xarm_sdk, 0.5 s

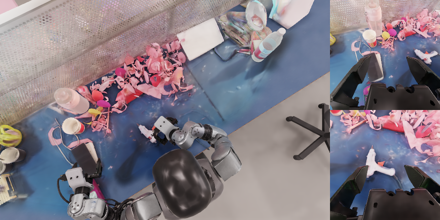R 229 -23 96, 60 27 -75, 38 -92 -2, 82. L 225 292 189, 78 -26 -57, -30 -95 2, 82. Camera 116 16 952, 20 -10 -98, -47 -88 0
right.set_servo_cartesian([228.8, -22.9, 96.4, -178.4, -41.0, 21.5])
right.set_gripper_position(850)
left.set_servo_cartesian([224.7, 292.4, 188.7, 177.7, -55.3, -15.7])
left.set_gripper_position(850)

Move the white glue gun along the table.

right.set_servo_cartesian([206.8, 26.6, 75.2, -179.9, -34.4, 20.6])
